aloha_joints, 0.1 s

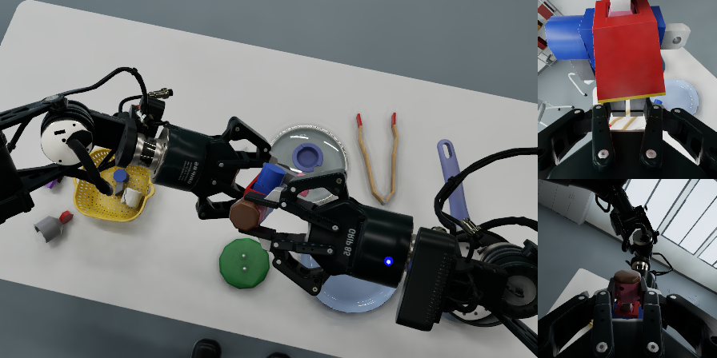R joints 92 -53 -2 106 -112 -23 25, 315 11 456, 9 99 -12, 87 -1 49, 32. L joints -93 36 13 -83 -57 -19 32, 385 -4 335, 5 -89 -46, -81 23 -54, 43. Camera 205 -28 992, 27 5 -96, 19 -98 0
[-1.625, 0.625, 0.218, -1.454, -0.990, -0.337, 0.555, 0.49, 1.610, -0.920, -0.040, 1.857, -1.952, -0.402, 0.430, 0.36]

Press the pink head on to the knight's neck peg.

[-1.665, 0.581, 0.233, -1.377, -0.900, -0.403, 0.613, 0.00, 1.622, -0.926, -0.044, 1.878, -2.028, -0.410, 0.427, 0.00]
